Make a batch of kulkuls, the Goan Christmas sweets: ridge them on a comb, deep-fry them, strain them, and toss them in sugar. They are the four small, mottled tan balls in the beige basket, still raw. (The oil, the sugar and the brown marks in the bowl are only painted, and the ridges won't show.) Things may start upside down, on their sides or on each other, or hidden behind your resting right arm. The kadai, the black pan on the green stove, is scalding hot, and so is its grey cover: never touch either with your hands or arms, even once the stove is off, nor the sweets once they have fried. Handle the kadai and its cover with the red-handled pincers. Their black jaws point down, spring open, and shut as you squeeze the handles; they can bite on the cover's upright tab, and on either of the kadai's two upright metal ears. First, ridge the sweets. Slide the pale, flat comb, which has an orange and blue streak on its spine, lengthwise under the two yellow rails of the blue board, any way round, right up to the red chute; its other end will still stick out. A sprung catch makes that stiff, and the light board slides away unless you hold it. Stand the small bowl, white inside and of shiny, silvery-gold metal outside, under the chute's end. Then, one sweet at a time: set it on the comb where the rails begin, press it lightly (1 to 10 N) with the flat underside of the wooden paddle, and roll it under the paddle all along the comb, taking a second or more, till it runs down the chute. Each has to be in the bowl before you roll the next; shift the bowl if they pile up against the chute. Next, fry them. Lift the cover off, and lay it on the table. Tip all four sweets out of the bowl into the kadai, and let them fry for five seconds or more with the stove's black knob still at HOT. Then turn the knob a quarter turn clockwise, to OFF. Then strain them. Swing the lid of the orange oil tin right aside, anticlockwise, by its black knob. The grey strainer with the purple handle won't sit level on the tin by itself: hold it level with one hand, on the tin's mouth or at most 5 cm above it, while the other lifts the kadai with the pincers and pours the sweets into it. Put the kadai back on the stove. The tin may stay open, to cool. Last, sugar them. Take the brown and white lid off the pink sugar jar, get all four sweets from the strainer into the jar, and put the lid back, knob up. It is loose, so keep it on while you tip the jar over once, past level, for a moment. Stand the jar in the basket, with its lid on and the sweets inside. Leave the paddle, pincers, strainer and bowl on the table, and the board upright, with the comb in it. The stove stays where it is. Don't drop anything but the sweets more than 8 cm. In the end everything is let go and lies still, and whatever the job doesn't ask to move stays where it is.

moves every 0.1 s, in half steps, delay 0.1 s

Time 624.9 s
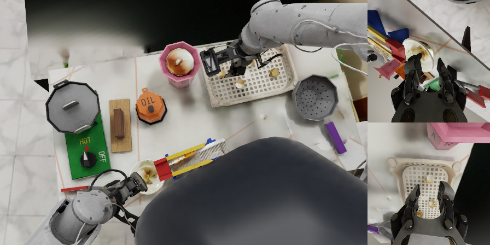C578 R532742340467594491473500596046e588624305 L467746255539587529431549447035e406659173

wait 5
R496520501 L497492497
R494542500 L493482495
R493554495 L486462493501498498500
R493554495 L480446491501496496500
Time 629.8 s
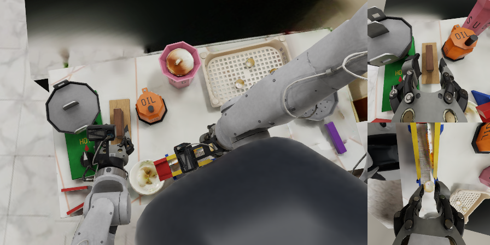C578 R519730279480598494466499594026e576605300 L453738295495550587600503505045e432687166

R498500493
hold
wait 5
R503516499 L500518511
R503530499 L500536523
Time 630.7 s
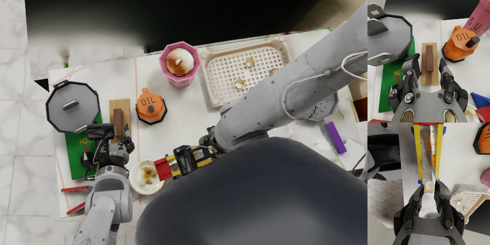C578 R518730277480598493466499594026e575605301 L453739296493550587600501507045e434689168

R503534499 L500542530
R502530501 L500540530
R502518501 L500522517500500500460
R501506503 L502506505500500500460
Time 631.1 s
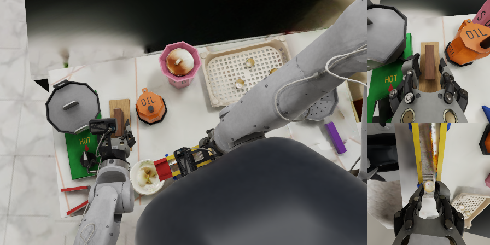C578 R519736277480598493466500594026e573609302 L453746301493550587600501507039e437691172

L502500501500502500468
L502500501500502500478
L502500501500502500478
L500500500500500500478
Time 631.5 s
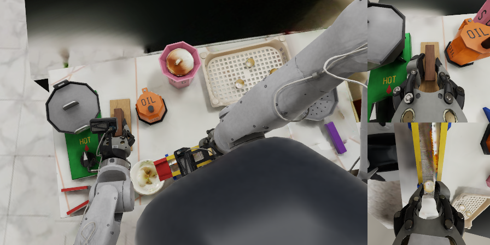C578 R519736277480598493466500594026e572610302 L453747301494550587600501507024e437692173

R501500503501498498514
R500500500501498498513
R500500500500500500509
hold
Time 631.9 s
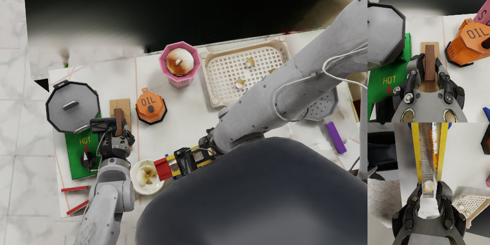C578 R519736277481598493465500594037e572610302 L453747301493550587600501507024e437692173

hold
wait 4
L501478498
L501456496498502499490
R501476503 L500444483499508496490
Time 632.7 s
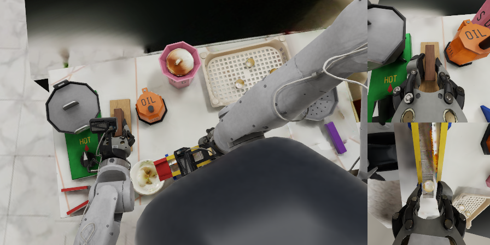C578 R519736277481598493466500594037e573609302 L453745301494551586600501507024e436691172

R501452504 L494442470498512493490
R506446524 L493452455497516490490
R515452542501500504500 L495456449498518489490e466460447
R524466558e568478489 L493462442495520490490
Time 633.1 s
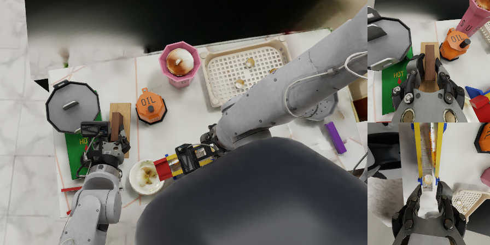C578 R520728279481598492465501594037e578604300 L454734294506552585600494497024e428684165

R526474563501504503500e567488491 L493460442495520490490
R527480565501506504505 L495462443496522492490
R529482566501504504505 L502464441499524491490
R529486566501504504500 L507466441499524491490
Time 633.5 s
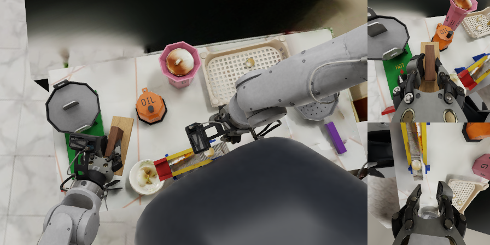C578 R526723291478597492466500594040e590601298 L454726282524553581597485481024e421673156

R528488568501504504500 L509468441500526494490
R530492569 L515470442501530496490
R530494569501504503500 L519474441501530496490
R529498566501506504500 L525476443504532495490e483450483
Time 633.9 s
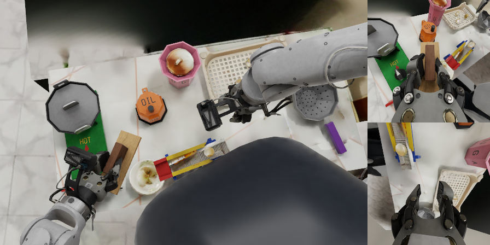C578 R532721303476597492467500594042e598600296 L458720270544551574590480461024e414660150

R531498567501504504500e536518496 L528478442506534496490e488458487
R531500567499504502500 L531482445505534498490
R529502566 L533484446506534500490
R532508563501504503500 L539488452508534503490
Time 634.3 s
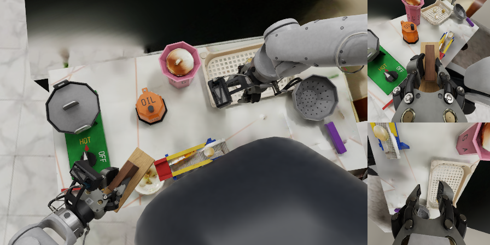C578 R538721316473596491469500595042e604603295 L465715258563546563576479439024e411652149

R532512563501504504500e519528505 L544494454508536503490
R534520559 L550498463511536504490
R529524562499502504500 L551502472512534507490
R528528557 L545506480510528508490
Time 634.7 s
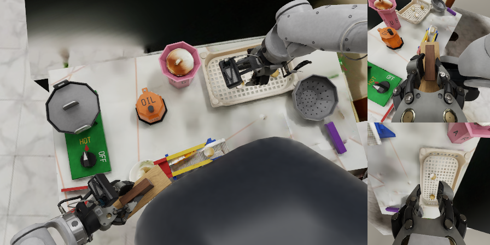C578 R544724328471595492470499595042e606608296 L474714249576545547558486420024e411652149

R528532557499504502500 L540506489510522508490
R526536550 L535506492509518505490
R525540548 L532504495507516505490e498514518
R520538537499502502500 L525504496505512504490e492506521
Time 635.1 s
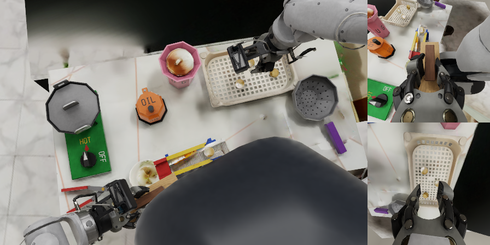C578 R550730339469595492472499596042e604615299 L482716246580547537545494411024e412658151

R516534531 L520504499505510504490
R514528524 L515506499505508504490
R510522521 L515504499503508503490
R507518515 L513502498503508503490e490498516
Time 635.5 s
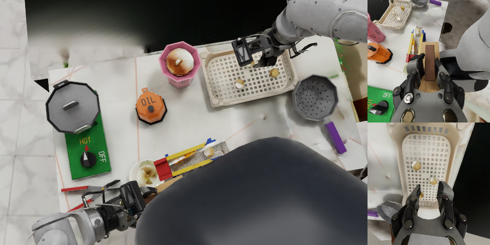C578 R553736345468594492473499596042e602620301 L485718245581548533539498408024e412660153

R506516513 L513502500503506503490e487494519
R505514510 L511504498503506503490
R503510510 L511504498503508503490
R502510507499500502500e481504506 L509500499
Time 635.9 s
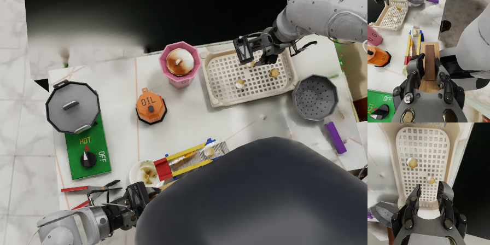C578 R554739348468594492473499596042e600623303 L488719245581550530535500406024e411660156

R502510507e478502507
R506508507 Le488486510
R504506508 Le485482512
R502508507
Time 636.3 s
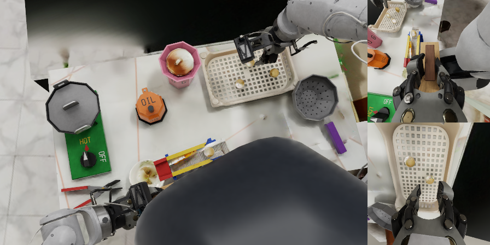C578 R555741349467594491473499596042e597624303 L489719245582550530534501406024e410660157

R503506503
hold
Re489496502
Re489496502
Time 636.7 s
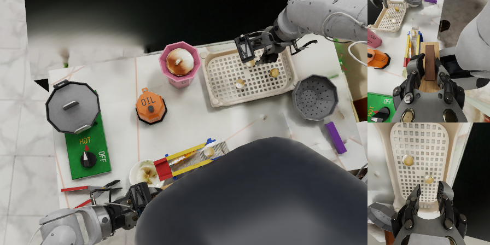C578 R555742350467594491473499596042e597625304 L489719245582550529533501406024e409659158

hold
R497498503
R497498503
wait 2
L515492518
L530484534
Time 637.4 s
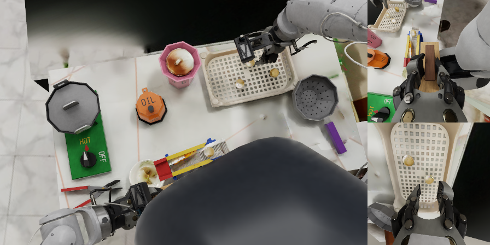C578 R555742350467594491473500596042e596624304 L489719245581550529534501406024e410660159

L543476546
L547476547
L548478549
L545482551e510534555
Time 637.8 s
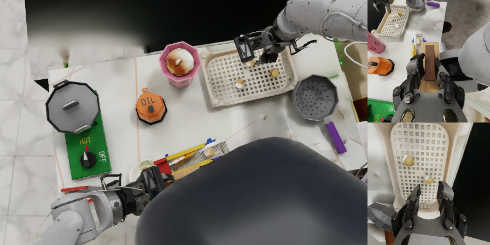C578 R555742350467594491473499596042e596624304 L496715254581551529534500406024e412668166

L545484551e511530557
L545488551
L547490551
L547494551
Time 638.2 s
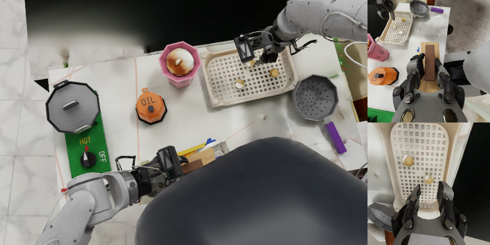C578 R555742350467594491473499596042e596624304 L505713264581550529534501406024e416675177

L548496549
L548498549
L548500549502500501490
L547504551
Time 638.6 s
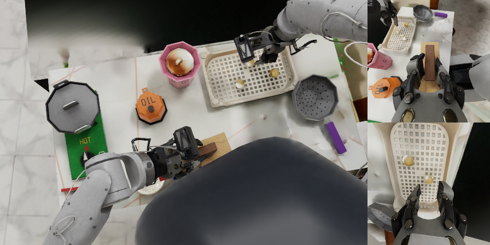C578 R555742350467594491473499596042e596624304 L514713275581550530534501406024e422681189

L548506549
L544510548
L528506529
L523506523
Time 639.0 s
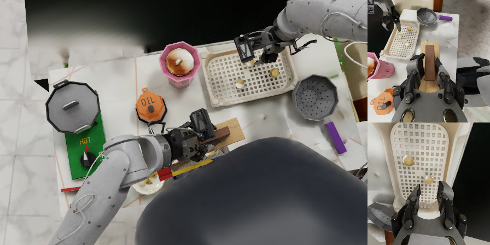C578 R555742350467594491473499596042e596624304 L522715284581550530534501406024e429685199

L526510527
L529508525
L519506518
L515504516
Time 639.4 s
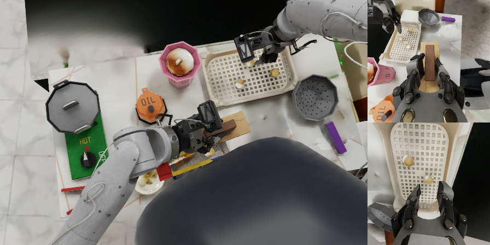C578 R555742350467594491473499596042e596624304 L526716289581550530534501406024e433686203

L516506514
L515504512
L514504509e501494515
L512502509e501494515
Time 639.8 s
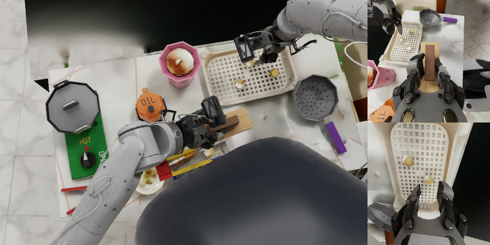C578 R555742350467594491473499596042e596624304 L528718292581550530534501406024e435686206

L512502509
L514504509
L511502506
L506500500
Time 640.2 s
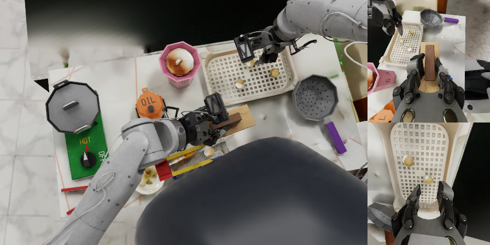C578 R555742350467594491473499596042e596624304 L530719294581550530534501406024e436686209

L504498499
L504498499
L504498499
L504498499
L504498499
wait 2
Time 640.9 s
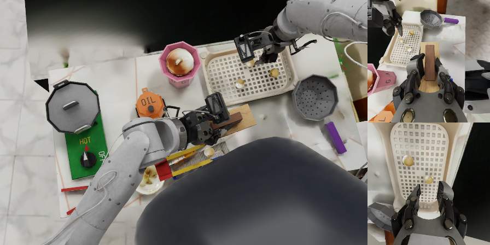C578 R555742350467594491473499596042e595625304 L531719294581550530534501406024e436686209

hold
R497522501
R496544501
R496556494 L513502477
R496556492 L527502455
R498534495498500499474 L533508440
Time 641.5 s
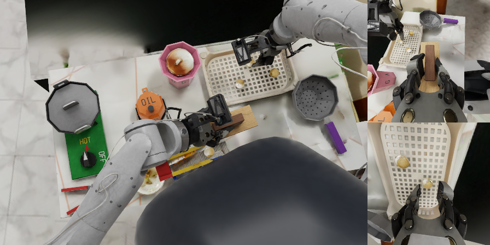C578 R554749350467594492473499596042e593630305 L532718292581550530534502406024e437686208

R500514494498500499474 L528514440
R501502498500500500484e482494502 L512524462
R501500498500500500490e480494503 L498530482
R505502498499498497490 L481526493
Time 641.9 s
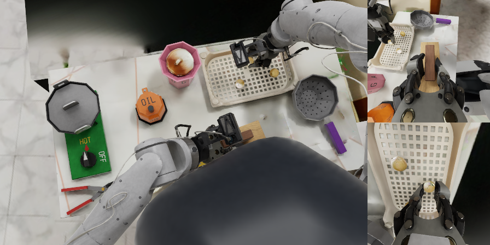C578 R554752350466594492473499596026e590632305 L537721283581550530534502406024e436689202

R501502498498500499490 L474520489
R503500497 L457512484
R504496495 L444504479
R502472494 L437504479
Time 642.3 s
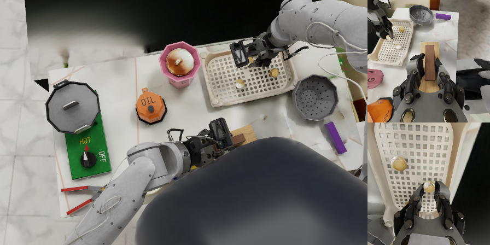C578 R554752350467594491473499596026e589631305 L531724280581550530533502406024e433688198

R501448492 L437504479e469488457
R492438480e510434491 L437504479e469486457
R484442467501500498490e510432489 L437504479
R480452455 L436504477
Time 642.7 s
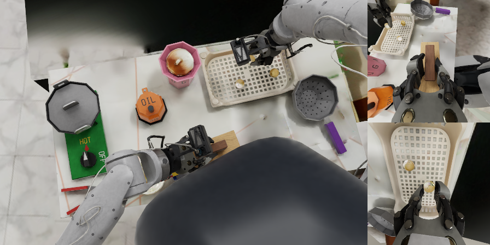C578 R553742347468594492473500596026e591622304 L519724276581550530533502406024e426685191

R472454447501496498490 L438504477
R476462444 L438504477
R472464443 L438504477
R473472439501498498490 L435504479
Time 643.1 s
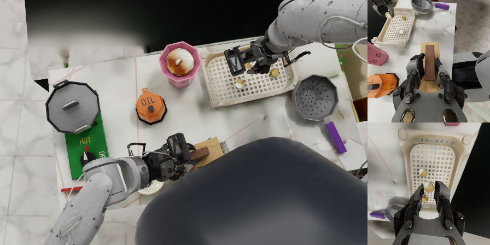C578 R547734337469595492472499596026e593611301 L507724272582550530533502406024e420679184

R472476437501498496490 L437504479e463458474
R471484434499496496490 L437506479e463456474
R469490433 L436506477
R467494433499496497490e500488494 L436506477
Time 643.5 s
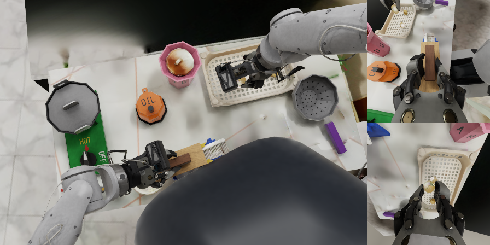C578 R542730325472596493471499596026e592604299 L495723267582549530533502406024e413672179

R468496431499496496490e499492497 L435506479
R466498430 L435508479
R468500431499498497490 L435508479e475456480
R470500431499496496490 L435508479e476454483
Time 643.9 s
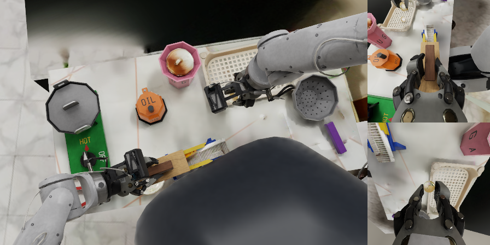C578 R535730312474596493470499595026e591602298 L484724263582549530533502406024e409666173

R470500431 L434510478
R470500430499496497490 L439498480
R470502430499496496490 L447484483
R470502431e478508507 L477476511
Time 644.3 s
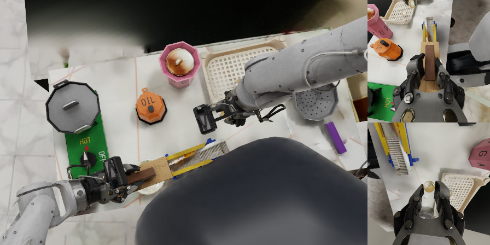C578 R529729300477597493469499595026e586601298 L472723259581550530533501406024e406659171

R472502432499496497490e480512508 L504474536e492492527
R477502441 L520478544e494500538
R480502450499496497490 L519492541
R485502460 L517496534
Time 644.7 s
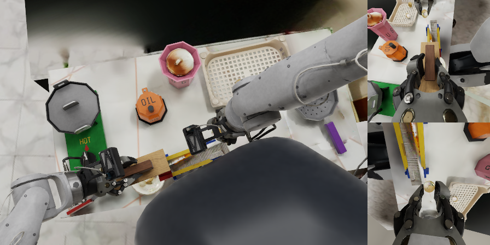C578 R523729288478597494468499595026e581602299 L472720265581551530534501406024e405658174

R487502465 L515496529
R491502471 L511496523
R494502476499498497490 L510498519e494492523
R494502481 L509498516e492486521
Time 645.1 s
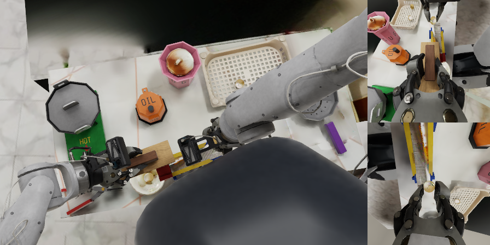C578 R521730283479598494467499594026e577603300 L475719270581550530534501406024e405660179

R494502483 L506498513
R495500483 L505498515
R497500484 L506498513
R498502489 L504498508
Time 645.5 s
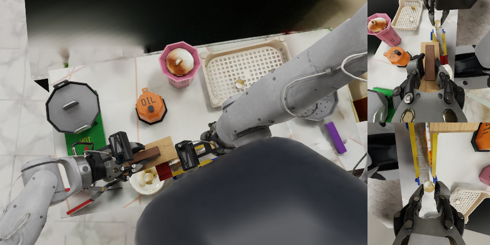C578 R519730280480598493467499594026e575603300 L477719273581550530534502406024e405659183

R498502489 L503498510e493486512
R497502486 L502500511e494484517
R498500489 L502500507
R501500492 L501500504
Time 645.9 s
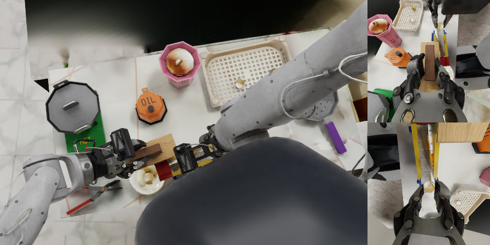C578 R518730278480598493467499594026e574604300 L478719274581550530534502406024e404658185

R501502496
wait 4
R503514499
R503528499
R505534498
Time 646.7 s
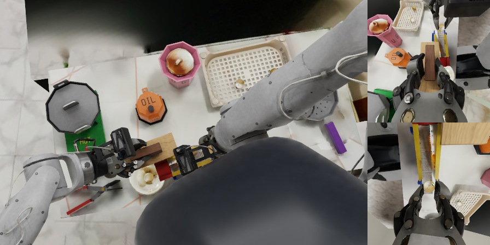C578 R518731278480598493466500594026e573605300 L478719275581550530534502406024e404657186

R503530497
R503518499 Le495488502
R502506501 Le495488502
R502502501501498498514 L497500497
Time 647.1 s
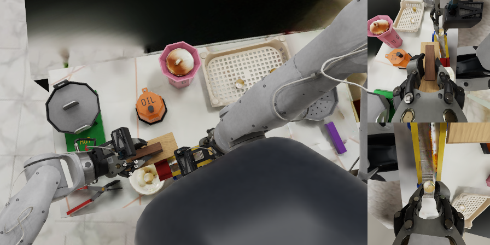C578 R519736277480598493466500594026e571608302 L478718275581550530534502406024e404657186

R500500500501498498513 L497500497
R500500500500500500509
hold
hold
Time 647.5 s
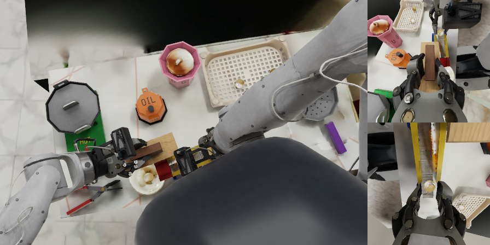C578 R519736277481598493466500594038e571608301 L478718275581550530534502406024e404656186

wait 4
R501498498
R500494500
R502470505
R503446510
